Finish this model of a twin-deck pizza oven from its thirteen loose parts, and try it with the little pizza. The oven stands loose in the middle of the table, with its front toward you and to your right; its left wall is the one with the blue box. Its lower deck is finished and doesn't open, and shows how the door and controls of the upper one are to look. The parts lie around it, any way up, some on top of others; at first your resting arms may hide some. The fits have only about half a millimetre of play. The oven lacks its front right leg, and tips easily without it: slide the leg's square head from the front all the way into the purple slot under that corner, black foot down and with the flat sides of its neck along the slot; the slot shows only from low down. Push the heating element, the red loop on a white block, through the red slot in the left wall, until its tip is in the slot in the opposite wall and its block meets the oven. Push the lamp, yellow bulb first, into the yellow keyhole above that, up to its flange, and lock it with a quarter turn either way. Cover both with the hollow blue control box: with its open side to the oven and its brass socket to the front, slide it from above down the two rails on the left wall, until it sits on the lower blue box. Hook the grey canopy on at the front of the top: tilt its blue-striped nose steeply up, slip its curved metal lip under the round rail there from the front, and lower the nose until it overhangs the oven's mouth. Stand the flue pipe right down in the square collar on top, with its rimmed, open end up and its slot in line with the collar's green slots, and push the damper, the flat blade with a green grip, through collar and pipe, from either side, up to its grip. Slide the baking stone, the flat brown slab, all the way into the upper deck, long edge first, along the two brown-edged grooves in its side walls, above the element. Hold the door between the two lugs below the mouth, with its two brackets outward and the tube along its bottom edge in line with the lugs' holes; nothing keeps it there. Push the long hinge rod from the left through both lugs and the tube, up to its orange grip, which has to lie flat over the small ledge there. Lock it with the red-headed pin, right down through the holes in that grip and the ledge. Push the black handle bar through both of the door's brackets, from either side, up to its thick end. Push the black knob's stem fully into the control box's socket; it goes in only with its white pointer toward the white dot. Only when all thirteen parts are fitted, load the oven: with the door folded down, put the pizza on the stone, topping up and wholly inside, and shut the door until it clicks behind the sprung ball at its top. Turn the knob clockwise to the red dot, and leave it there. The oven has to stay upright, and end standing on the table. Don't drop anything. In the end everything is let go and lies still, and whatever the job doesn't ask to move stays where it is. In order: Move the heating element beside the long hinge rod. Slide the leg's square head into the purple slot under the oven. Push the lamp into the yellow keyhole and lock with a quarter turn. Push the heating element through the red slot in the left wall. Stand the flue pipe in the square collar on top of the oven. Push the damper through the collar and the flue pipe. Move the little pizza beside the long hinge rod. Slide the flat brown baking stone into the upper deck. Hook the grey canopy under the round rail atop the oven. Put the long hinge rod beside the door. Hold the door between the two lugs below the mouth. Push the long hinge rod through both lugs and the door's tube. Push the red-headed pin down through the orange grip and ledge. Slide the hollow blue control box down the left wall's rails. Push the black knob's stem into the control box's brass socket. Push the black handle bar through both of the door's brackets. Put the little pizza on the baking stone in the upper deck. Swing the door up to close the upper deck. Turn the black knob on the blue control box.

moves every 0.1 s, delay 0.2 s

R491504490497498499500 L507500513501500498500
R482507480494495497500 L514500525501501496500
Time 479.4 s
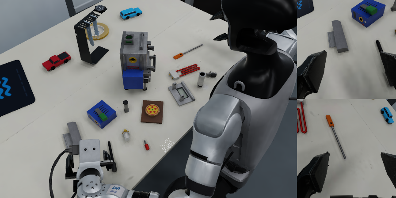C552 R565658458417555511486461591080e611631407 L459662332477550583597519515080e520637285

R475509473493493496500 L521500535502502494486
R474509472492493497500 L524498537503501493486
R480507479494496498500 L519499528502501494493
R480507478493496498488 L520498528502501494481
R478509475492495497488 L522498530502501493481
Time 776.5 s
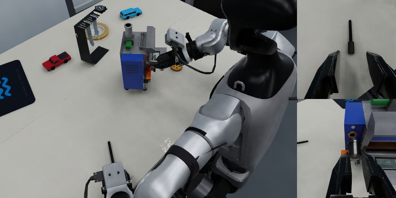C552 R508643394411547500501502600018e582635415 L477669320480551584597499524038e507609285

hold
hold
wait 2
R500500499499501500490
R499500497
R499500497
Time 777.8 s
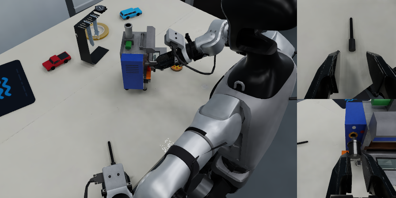C552 R507643393412547500502503600018e581635414 L477669319479551583597500524038e507609285

R497499501
R498499501
R498500500
hold
hold
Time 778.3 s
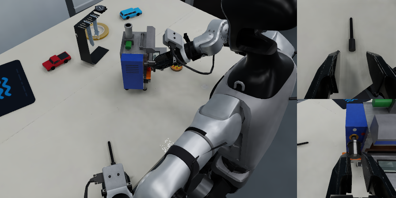C552 R506643393412547500502503600018e580635414 L477669319479551583597500524038e507609285

R499499501
hold
R498499500
R498500500
R497500500
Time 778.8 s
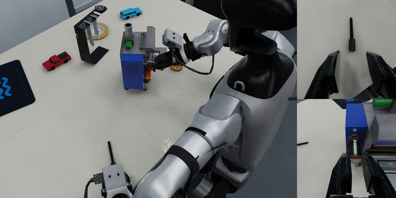C552 R506643393412547500502503600018e579635414 L477669319479551583597500524038e507609285

R496500501
R494500500
R493500500
R494500501
R495500501
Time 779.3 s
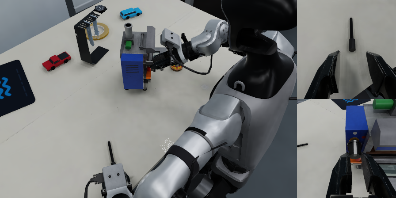C552 R504643393411546500502503600018e578635414 L477669319479551583597500524038e507609285

R496500500
R497500500
hold
R500500500
hold
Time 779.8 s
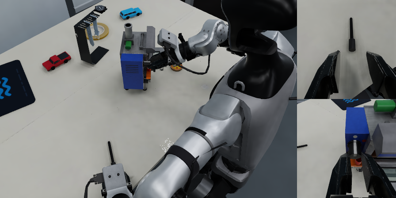C552 R502643393412547500502503600018e576635414 L477669319479551583597500524038e507609285

R501500500
R502500500
R503499500
R502499500
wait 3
L498506506
L497511512
L498516516499500500500
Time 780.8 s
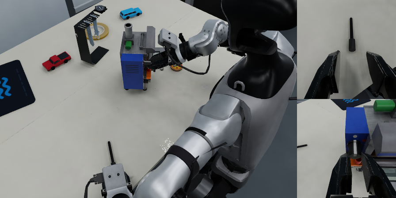C552 R503643393412547500502503600018e576635414 L477669319479551583597499525038e507610285

L498517516
L498515514
L497513513
L498509510
L498507508
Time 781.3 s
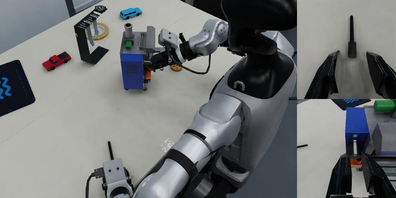C552 R503643393411547500502503600018e577635414 L476676326478552583597499526038e507614285

L498504506500501501493
L498502505500501501493
L499500503500501502490
L500500503500501501494
L499499503
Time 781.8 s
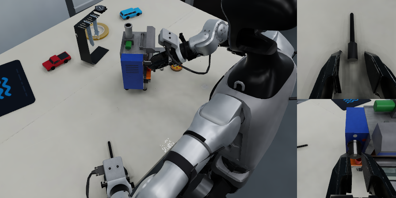C552 R503643393411547500502503600018e577635414 L476678327479553582597499526029e507615285

L500499503
L500499503
L500499502
L500500502501501500473
L500500501500500500473
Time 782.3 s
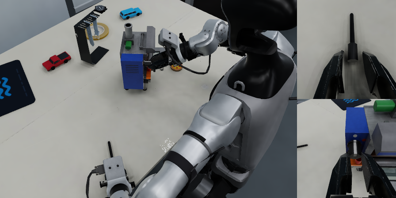C552 R503643393411547500502503600018e577635414 L476678328479553582597500525027e507616285

L499500500500500501487
L500500499500500500487
L500500500500500500487
L500497500
L500494500
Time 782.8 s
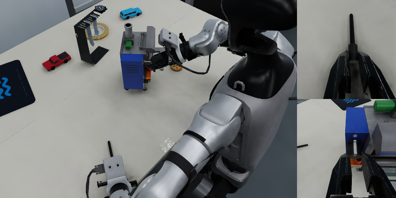C552 R503643393411547500502503600018e577635414 L476678328479552583597500525013e506615286

L500486500
L501480500
L501484500
L500493501
hold
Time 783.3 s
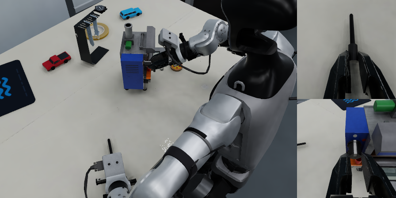C552 R503643393411547500502503600018e577635414 L476672328480553582597501523013e506611286

hold
hold
hold
hold
hold
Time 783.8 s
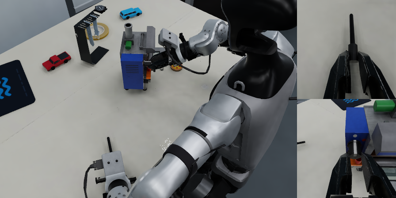C552 R503643393411547500502503600018e577635414 L475672328479552583597501524013e506610286

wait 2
R499500500
R497500501
R497500501
R498500500
R499500500500500500514
R499500500501500500512
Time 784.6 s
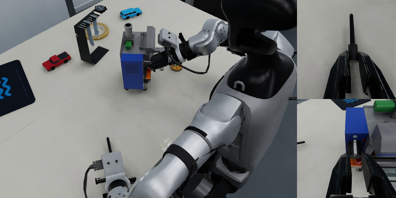C552 R503643393412547500502503600018e576635414 L475672328479552582597500525013e506610286

R499500500501500500509
hold
hold
hold
R502499500 L508497510501499498490
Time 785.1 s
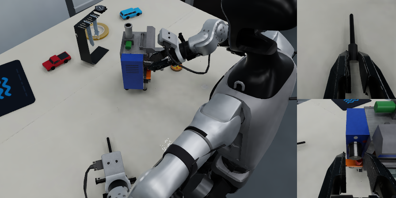C552 R503642393411547500501503600028e576635414 L475672328479552582597500525013e506609286

R504498500 L515494520503497496490
R508496499 L523495529504497491490
R510494499 L526496533505497488490
R510494499 L522497529504498490490
R511494498 L524496529503501491490
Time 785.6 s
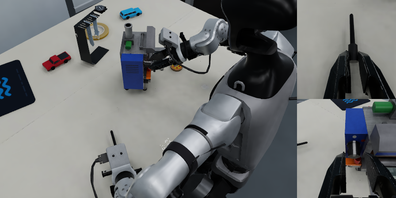C552 R504641393412547501502502600028e577634415 L481670336478550584595490530013e505607287

R513493498 L526495531502504491490
R514493498 L529494534502506490490
R512495502 L530492533501509494490
R510498506498501501500 L532490532501512497490
R509500508 L533488531501514499490
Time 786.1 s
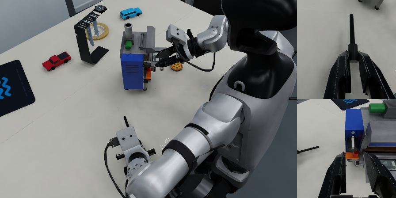C552 R509639394412547501502501600028e582633416 L490669348487550586593476528013e504606288

R512500516500502503500 L531485532500516503490
R514499526501504504500e536495497 L531484532500517507490
R513498527502504505500e534494497 L527485527500515508490
R512494529502504506507 L523486527501512509490
R513493533501505507507 L520485529501511511490
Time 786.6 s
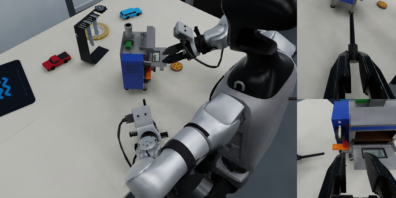C552 R515641402411546504506502600028e592632415 L502664361502551586597479510013e503607289

R516493539502506507500 L519483532502512512490
R510492529502505506500 L513488521501509509490
R511492529503505506507 L510489521501506508490
R514494532502505506507 L508488525501504507490
R519497540503506506500 L510485532502505507490
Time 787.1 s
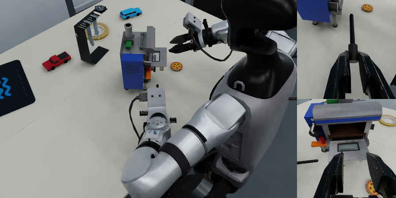C552 R520640413408539510512503599038e605631410 L509660372506551586600491498013e500613292

R512494529503504505500 L506491519500503505490
R514494527503504504500 L503495511500502503490e497512507
R519496529502504504500 L501496507e499509504
R523498533502505504500 L501494510502501502490
R516496525502503504500 L498494508502501503490
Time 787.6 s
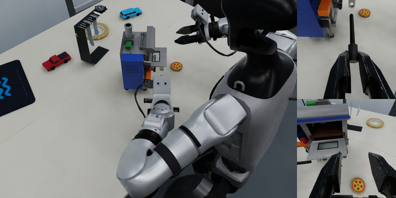C552 R528641427407534517519503598041e611631406 L512657380508551586600494494013e498619296

R515496519502502503500 L498493507502501503490
R516498516502502502500 L498493506502501503490
R517499515502502502500 L499493506503501502490
R514497512 L499493505503501502490
R512497510 L499493505503501502490
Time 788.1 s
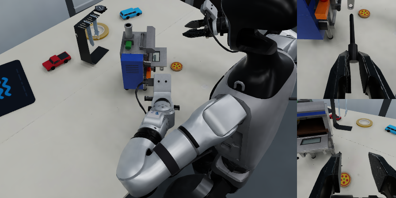C552 R535641435407530521523503597041e615630402 L512657381508552585600495494013e497621298

R510498508501501501500 L500493506503501502490
R509499507 L500494505502501502490
R508499506 L500496503
R508499506 L500497502
R508499506 L500497502
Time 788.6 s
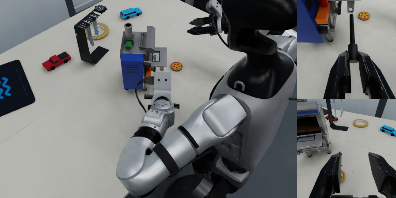C552 R538641439407528522524503597041e617630401 L512656382508551586600496493013e497621298

R506499504 L501498501
R504498502
R502498501
R502498501
R502499500
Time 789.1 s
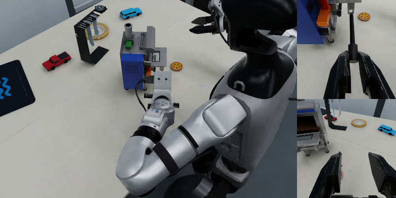C552 R540641440407528522524502597041e618630400 L512656383508550586600497493013e497621298

R502499500
hold
hold
hold
hold
hold
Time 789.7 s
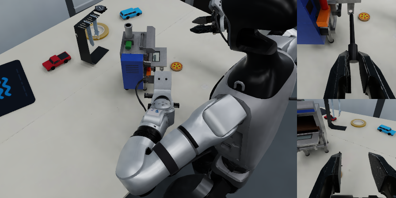C552 R541640440407528523524502597041e618630400 L512656383508550586600497493013e497621298

L499500501501500500490
L498500502502499500490
L498500503
L497501503
L498502503
L497502503
L498502502
L498503502
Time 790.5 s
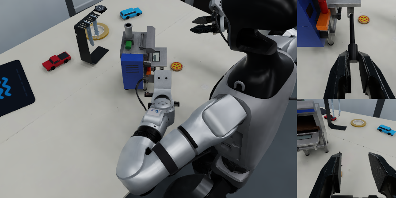C552 R541640440407528523524502597041e618630400 L512655384508548587600497493013e497622299

L499503501
L499503501
L498501501
L498501501
hold
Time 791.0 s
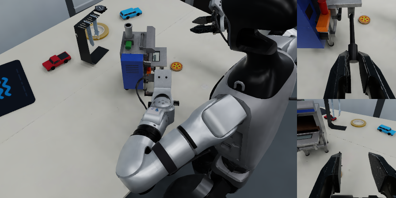C552 R541640440407528523524502597041e618630400 L512655385507549587600497493013e497623300

L499501501
hold
L499501502
L499501503
L499501504
L499500506
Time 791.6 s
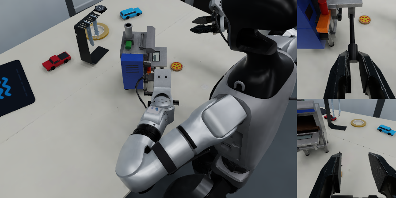C552 R541640440407528523524502597041e618630400 L512656386507549587600497493013e496624301

L499500507
L499501508
L499501507
L499501506
L499501507
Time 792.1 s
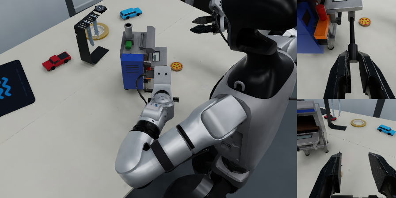C552 R541640440407528523524502597041e618630400 L512655389507549587600497493013e496626304

L499501508
L499501507
L499501506
L499501507
L499500507
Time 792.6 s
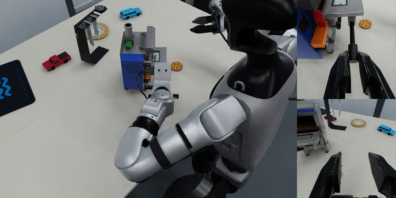C552 R541640440407528523524502597041e618630400 L512656392507549587600497493013e495627307

L499501507
L500501508
L499500507
L499500507
L499500507
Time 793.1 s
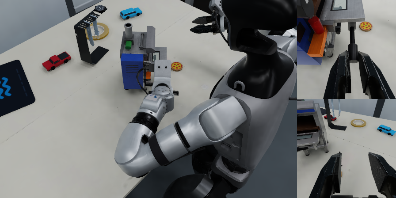C552 R541640440407528523524502597041e618630400 L512656395507549587600497493013e495629311

L499500508
L499501507
L499500508
L499500506
L499500505
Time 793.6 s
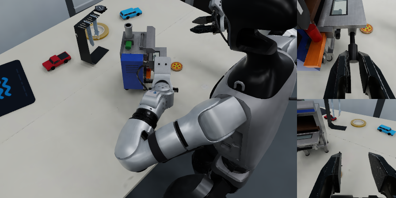C552 R541640440407528523524502597041e618630400 L512656398507549587600497493013e494630314

L499500504
L499500505
L500500505
L500500505
L499500504
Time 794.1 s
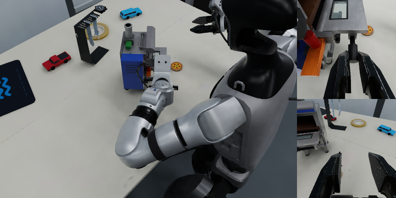C552 R541640440407528523524502597041e618630400 L512656400507549587600497493013e494631316

L499499506
L500499507
L500500507
L499500506
L499500505
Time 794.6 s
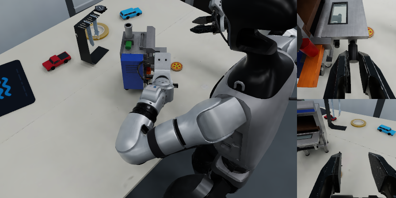C552 R541640440407528523524502597041e618630400 L512656403507549587600497493014e494631318

L499499504
L499499503
L500499503
L499499503
L500500500
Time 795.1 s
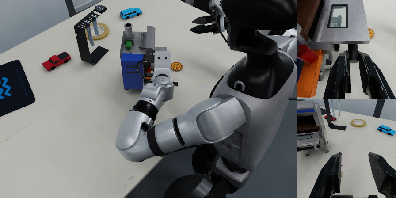C552 R541640440407528523524502597041e618630400 L512656404507549587600497493014e494631320

L500500500
L500499499
hold
hold
hold
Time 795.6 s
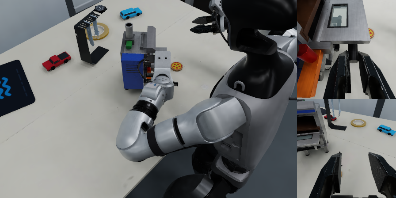C552 R541640440407528523524502597041e618630400 L512656404507549587600497494014e494631320

hold
L501500500499500500514
L501500500499500500512
L500500500500501500509
L500498501
L499498501
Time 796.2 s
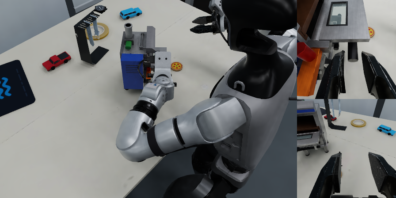C552 R541640440407528523524502597041e618630400 L512656404507550586600497494024e494631320

L498499501
L498498499
L498497497
L499494492
L501493489
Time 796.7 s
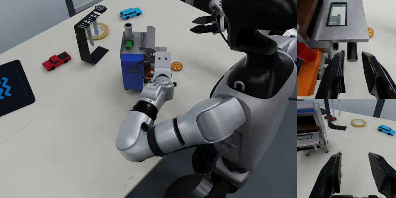C552 R541640440407528523524502597041e618630400 L512656403507550587600497493024e494631319

L502491484
L503490482
L503492488
L504496495
L503500499
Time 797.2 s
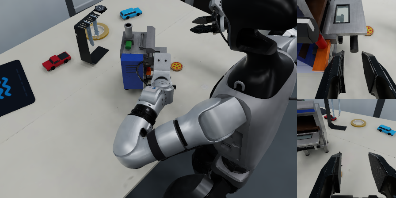C552 R541640440407528523524502597041e618630400 L511652397507549587600499493024e493628314

L501501499
hold
L501501499
hold
hold
hold
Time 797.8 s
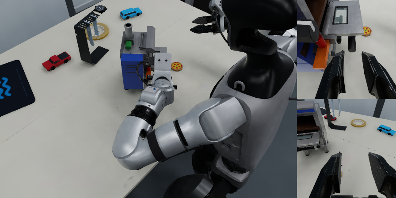C552 R541640440407528523524502597041e618630400 L512652397507549587600498493024e493627313

hold
R499512495 L502500497
R499525490500499500500 L504500494
R498536486500498499511 L506499488500499499500
R497540484500497498511 L506498484
R498529489500498498506 L505498488
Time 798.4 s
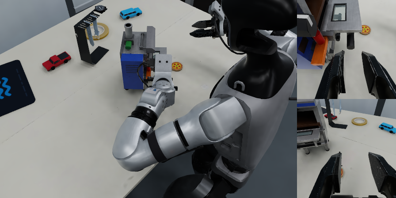C552 R540647438407528522523503597046e618633397 L513652395507550587600497494024e494627311

R498529488500498498516 L500494486502499497500
R498533486500497499515 L494492482502498495500
R498536485500497499508 L492492479502498495500
R498537485500497498506 L486486484503498493505
R497539483500496498505 L476483487504497492505
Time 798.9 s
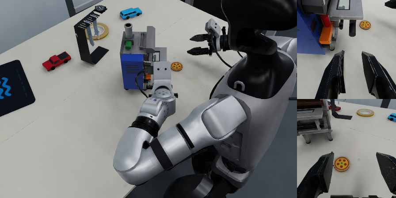C552 R540661433406529520521502598066e617638393 L510651386506549587600493498024e496621302

R497536483499496499500 L472483489504496492500
R497523488500497499500 L468484492504496492506
R498511492 L465483493503496493506
R498503495 L463484493503495493500
R498502496 L462485493502495493506
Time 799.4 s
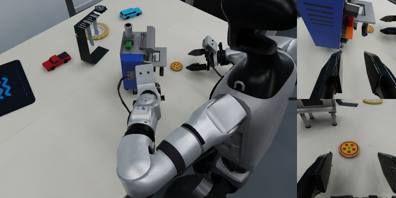C552 R540672429407531517518502598071e615642389 L499645380507546589598482502034e499610294

R498502496 L460485493502495493506
R498502496 L459485492502495494500
R498501496 L459485490502495494505
R498500498 L458484489501495494505
L460484489501495495500
